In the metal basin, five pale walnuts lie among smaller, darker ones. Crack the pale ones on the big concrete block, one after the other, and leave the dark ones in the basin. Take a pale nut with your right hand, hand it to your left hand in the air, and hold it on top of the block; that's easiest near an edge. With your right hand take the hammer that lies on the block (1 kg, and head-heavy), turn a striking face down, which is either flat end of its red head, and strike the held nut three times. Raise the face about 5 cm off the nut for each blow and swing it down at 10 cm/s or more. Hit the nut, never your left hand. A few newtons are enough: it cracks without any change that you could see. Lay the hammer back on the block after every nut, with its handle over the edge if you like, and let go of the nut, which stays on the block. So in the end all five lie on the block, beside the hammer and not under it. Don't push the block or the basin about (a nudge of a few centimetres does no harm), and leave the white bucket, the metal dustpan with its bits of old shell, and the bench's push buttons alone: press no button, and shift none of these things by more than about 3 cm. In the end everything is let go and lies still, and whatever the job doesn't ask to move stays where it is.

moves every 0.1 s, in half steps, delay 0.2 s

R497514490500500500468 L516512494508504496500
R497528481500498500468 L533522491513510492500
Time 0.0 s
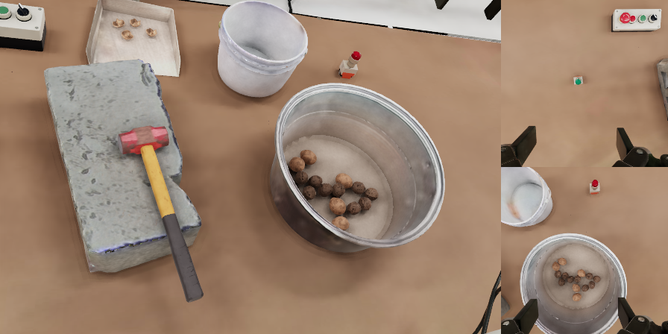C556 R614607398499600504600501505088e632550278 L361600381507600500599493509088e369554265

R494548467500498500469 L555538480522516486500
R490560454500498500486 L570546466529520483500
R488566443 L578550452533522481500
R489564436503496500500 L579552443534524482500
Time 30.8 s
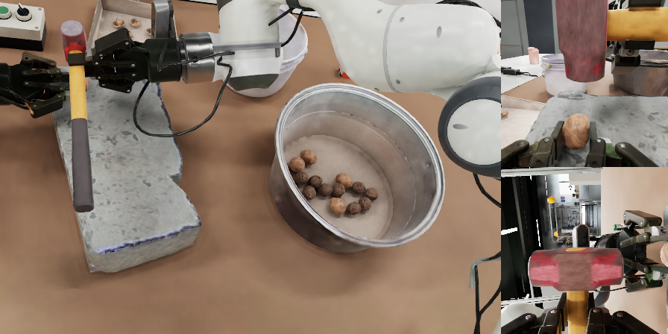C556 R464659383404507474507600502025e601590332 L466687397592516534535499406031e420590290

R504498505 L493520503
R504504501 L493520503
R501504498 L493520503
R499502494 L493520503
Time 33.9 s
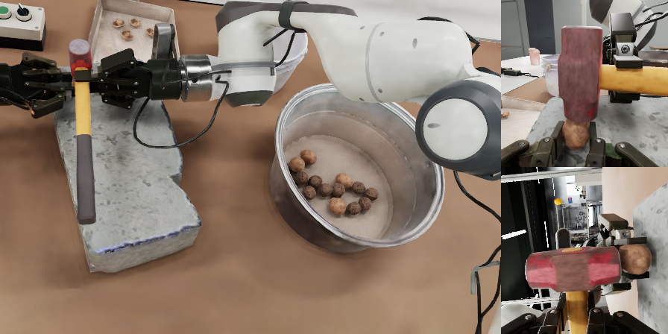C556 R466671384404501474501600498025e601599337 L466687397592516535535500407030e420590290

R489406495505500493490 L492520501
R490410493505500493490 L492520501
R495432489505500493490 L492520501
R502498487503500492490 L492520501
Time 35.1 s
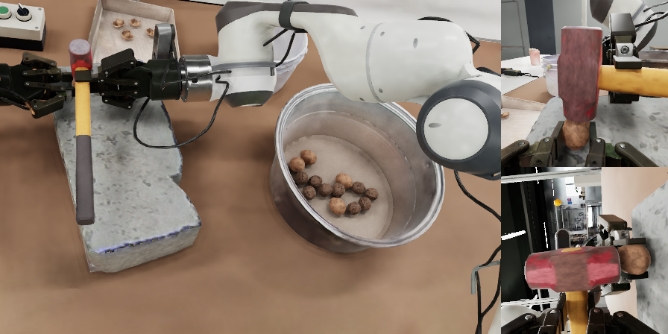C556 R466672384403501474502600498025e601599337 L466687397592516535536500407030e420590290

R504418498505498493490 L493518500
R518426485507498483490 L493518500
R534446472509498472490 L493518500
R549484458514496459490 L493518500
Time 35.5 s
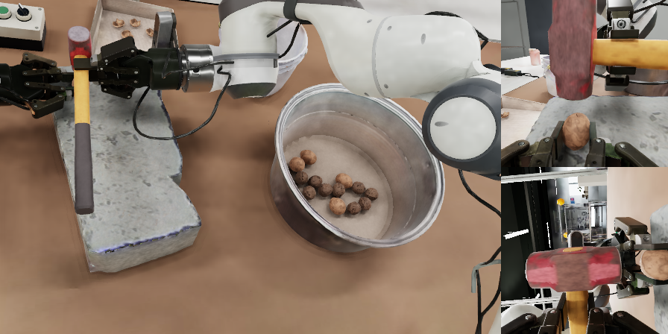C556 R465664386403500474501600499025e602596336 L466687397592516535536500407030e420590290

R557512450517496448490 L493518500
R563532449518496442490 L493518500
R563538451518496439490 L493518500
R563538456520496441490 L493518500
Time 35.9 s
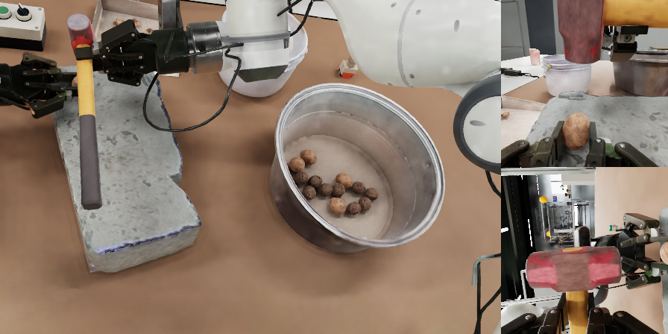C556 R468658384405516473516599504025e603586330 L466687397592516535536500407030e420590290

R562534460520498441490 L493518500
R563530466521498442490 L493518500
R565528470521498442490 L493518500
R566524473523498443490 L493518500
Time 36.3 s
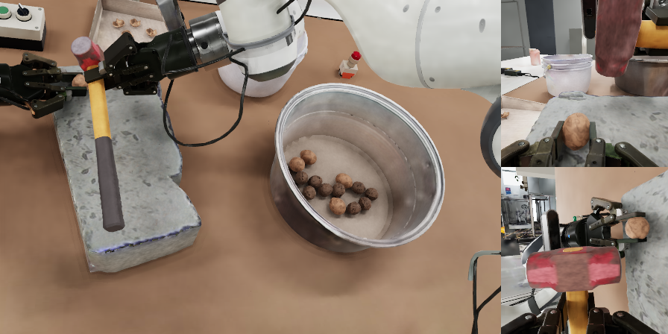C556 R474663377415544472542590512025e602577321 L466687397592516535536500407030e420590290

R565522477525500444490 L493518500
R565520480525500444490 L493518500
R564516481526500445490 L493518500
R565514484525500447490 L493518500
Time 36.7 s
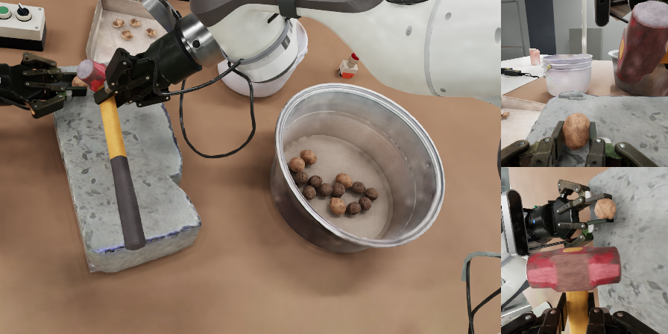C556 R480668372431568474565573520025e600572313 L466687397592516535536500407030e420590290

R562512488527500448490 L493518500
R564510489526498450490 L493518500
R564510489526498450490 L493518500
R564508489524496448490 L493518500
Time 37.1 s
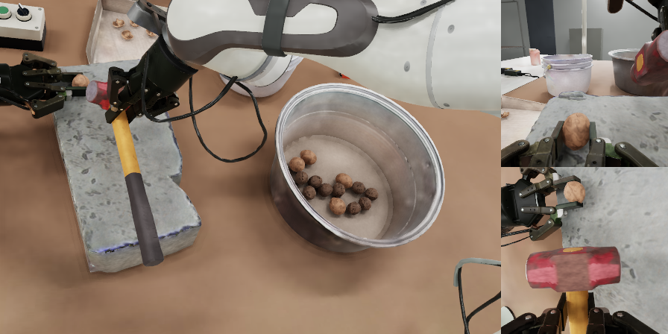C556 R486673367453586479582551526025e597569307 L466687397592516535536500407030e420590290

R561506489524496448490 L493518500
R556506493524496448490 L493518500
R550506498526494450490 L493518500
R540518506522494462490 L493518500
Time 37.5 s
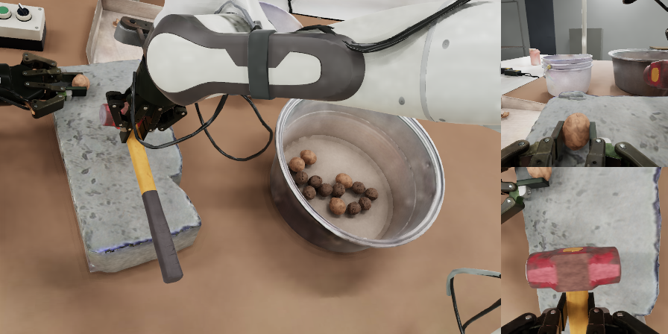C556 R494677362479597486592524530025e595568302 L466687397592516535536500407030e420590290

R530530513518494474490 L493518500
R522536520514496483490 L493518500
R519538528512496489490 L493518500
R515532530512496494490 L493518500
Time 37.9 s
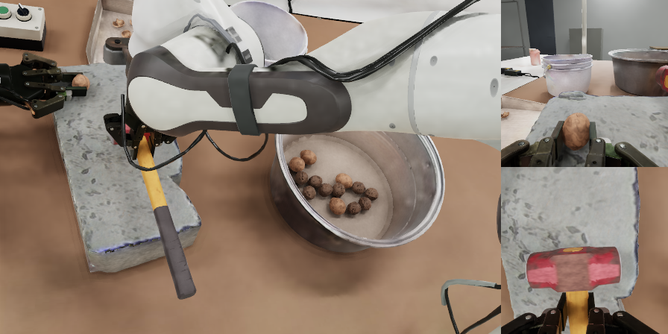C556 R498681358497600492594505532025e591568300 L466687397592516535536500407030e420590290

R511524532512496496490 L493518500
R507516532513494499490 L493518500
R505512531513494499490 L493518500
R507512529513494499490 L493518500
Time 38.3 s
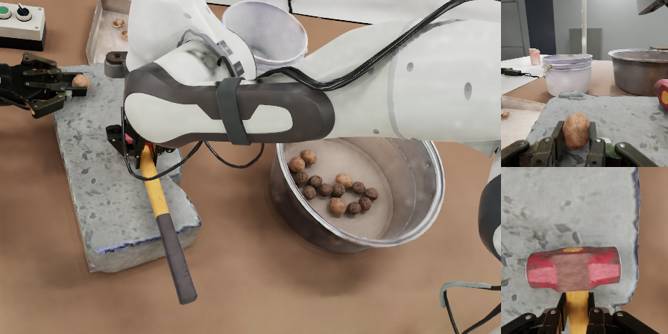C556 R500687358501600491595502532025e589571301 L466687397592516535536500407030e420590290

R508512527513494499490 L493518500
R508512527513494499490 L493518500
R508508527513494499490 L493518500
R508508527513494499490 L493518500
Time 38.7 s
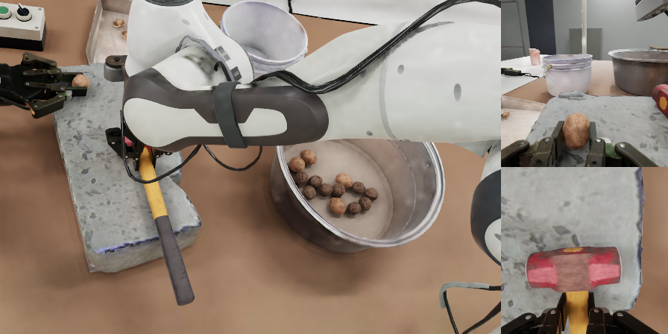C556 R500689358500600491595502532025e588571301 L466687397592516535536500407030e420590290

R508508527513494499490 L493518500
R508508527513494499490 L493518500
R510508524511496498490 L493518500
R508506523508496499490 L493518500
R508506523507498500490 L493518500
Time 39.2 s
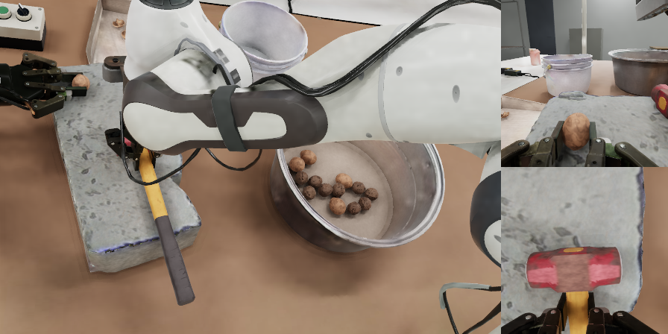C556 R500690358501600493594501533025e588571301 L466687397592516535536500407030e420590290

R508506523507498500490 L493518500
R510506521 L493518500
R510506521 L493518500
R510506521 L493518500
R510506521 L493518500
R510506521 L493518500
R510506521 L493518500
R510506521 L493518500
R510506521504500501522 L496508499499500504514
R510506521504500501522 L500498500499500504512
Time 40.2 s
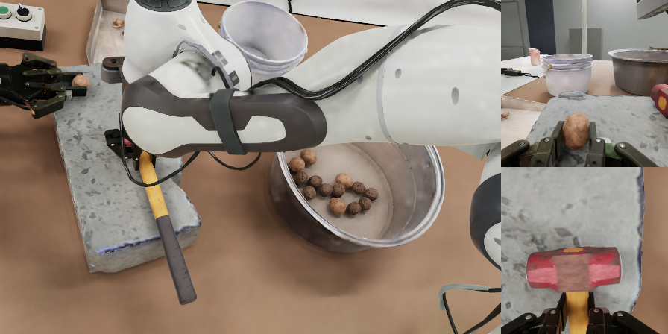C556 R500690359501600494594500534025e588571301 L466687397592516535536500407030e420590290

R510506521504500501522 L500498500499500504512
R512508514503500500513 L501496498499500504509
R510484497 L506486499
R508458496 L507486497
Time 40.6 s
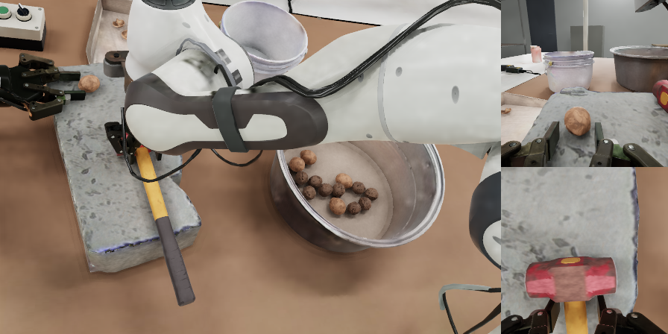C556 R500689362500600497594501534046e588571301 L466689398592517536537500407042e420590290

R522426496 L493466493
R538398495 L479446488501502498500
R562404492498494496500 L466424476
R584424488498490496500 L455404463
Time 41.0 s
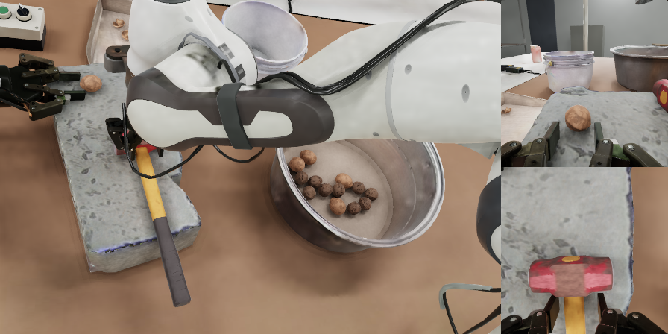C556 R500685362500600498594501534047e590570300 L465689398592518536537500407042e420590290

R603460479495486497500 L462400432500502490523
R614486473495484497500 L475404407500502486523
R618498470495482497500 L487420386501502484523
R615500471497482498500 L497434376503504485511
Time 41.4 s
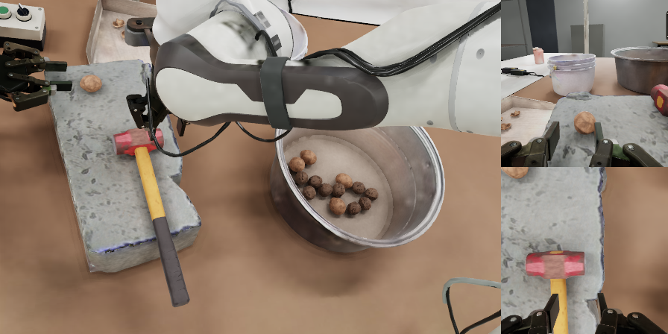C556 R509672365500600500593500536047e598563296 L459682396591518536537501407048e418585288

R610498472496482499500 L499438372504504483500
R609494474497484500500 L499438375504504483500
R608492475497484500500 L496438383504502483500
R606492474497484500500 L495436392504502483500
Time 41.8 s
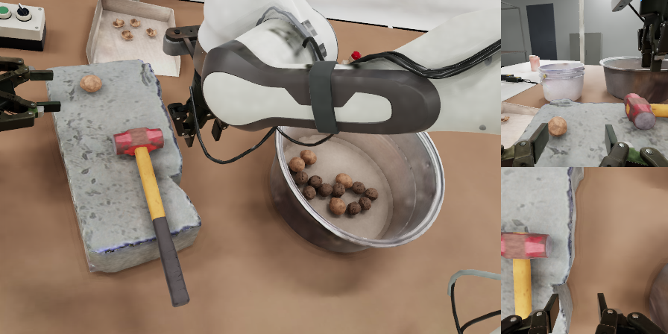C556 R524671364501600499590499543047e607558292 L459678382592513536536501407066e415577282

R606492474497482500500 L496436404504502483500
R606492474499482502500 L496438414503502485500
R605492476499482502500 L497442427503502485500
R605492476500482500500 L498444437504502488500e474462460
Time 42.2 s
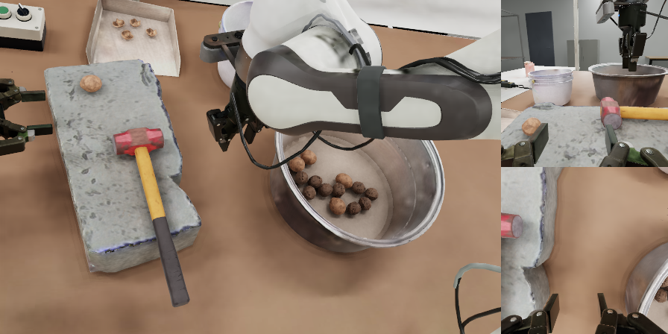C556 R539670364501600499588500548047e615554287 L459676369593509536536501407066e412571277

R605490476500482500500 L497448444504502488500e482468463
R602490476499484502500 L498452450504502488500
R602492476499484502500 L501454457504500488500
R602494476499484502500 L499454463504500488500
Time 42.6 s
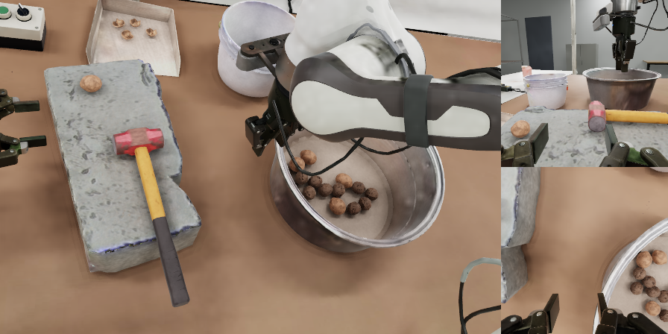C556 R554669364501600499584499554047e623551281 L458673362593507535535501406066e410568274

R601498478499482502500 L497452469504498488500e487476469
R601502478499482502500 L496450471504498488500e491478467
R600508479500482503500 L497452469504498488500
R599514481500484503500 L500456468501498488500
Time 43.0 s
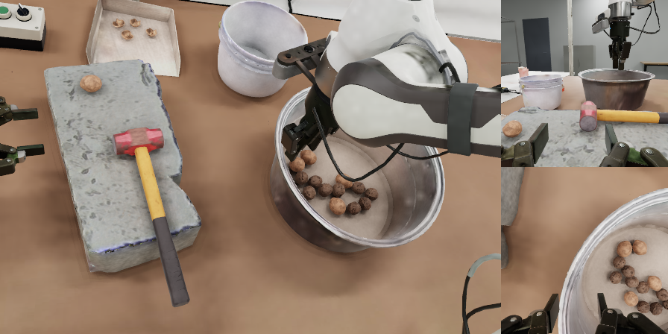C556 R569668363501600499580500560047e631550276 L458673359594506534534501406066e411567272

R594524480502484501500 L500460476501498488500
R593530479500484500500 L498458482501496488500e501488474
R584542481499486502500 L496456488502496490500e505490472
R580548483499490502500 L499460487502498490500
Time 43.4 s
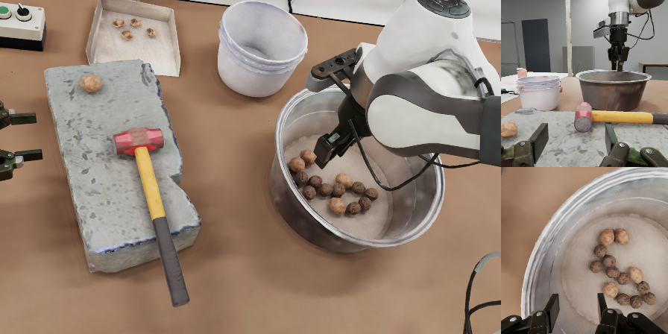C556 R583671364501600500576499565047e636550272 L459672356594505534534501406066e412567270

R572558484499492502500 L501468488500500490500
R566566485 L499474492500500490500
R554570486 L496480495497498493500e521506483
R541570490 L497486498496498495500e528510481
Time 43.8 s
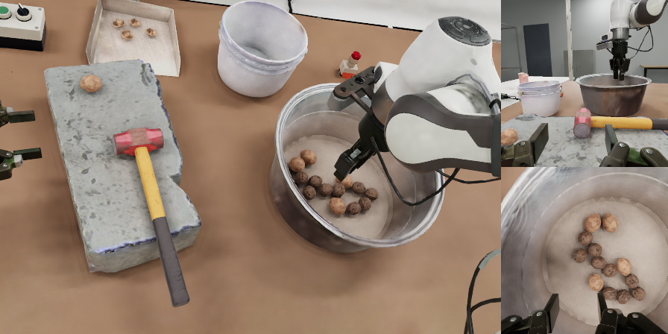C556 R595678363500600500574500567047e638550271 L459669355594502535535502406066e413566268

R532566493 L502494497
R522548496 L505504496
R517544497 L503506500
R514538500 L498504503e532520493
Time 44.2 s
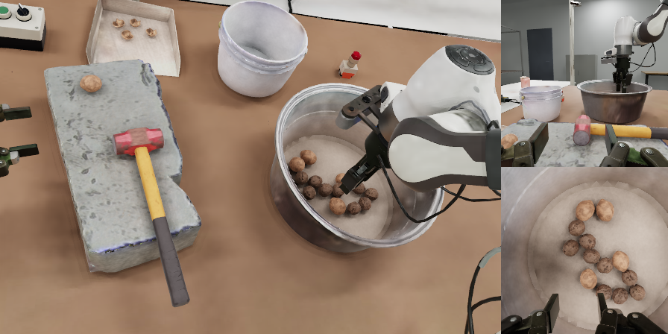C556 R601687362499600501573500568047e638550273 L458666354593500536536500407066e415567265

R513536499 L498500506e533520491
R512534496
R511534495 L503506500
R511532495
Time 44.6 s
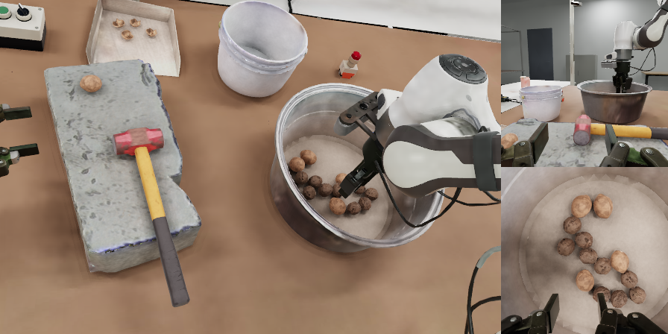C556 R602691362500600501573499568047e635550277 L458667355593500536536500407066e419568264

R511532495 Le524514490
R509530494 L498494503e525516488
R506524495
R505518493 L501504496
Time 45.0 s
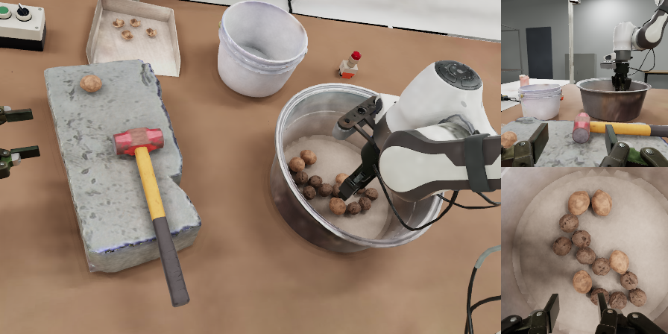C556 R603694362501600501573498569047e634550279 L458667355594500535535500406066e422570263

R505514493 L501504496
R502512494
R502510494 L497498500
R502510494 L497496500
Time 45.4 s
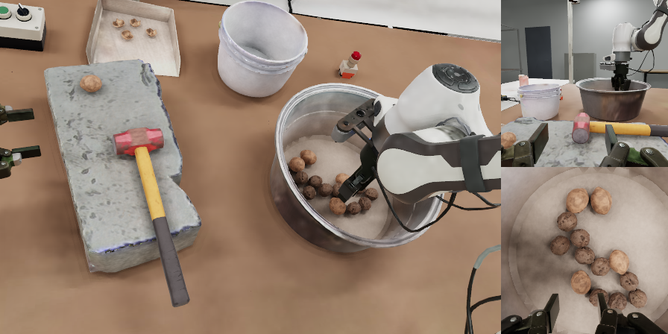C556 R604696362501600501572498569047e633550281 L459668354594501535535500406066e424572262

R502510494 L498496499
R499508494
R498504496
R496502499
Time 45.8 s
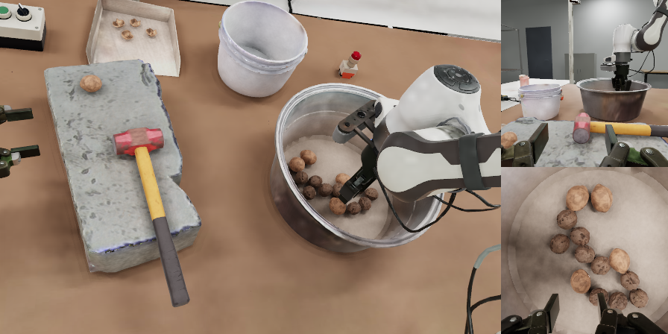C556 R605697362500600500572500569047e633550281 L458667355594501535535500406066e424572262

R496500499
R497498500
hold
hold
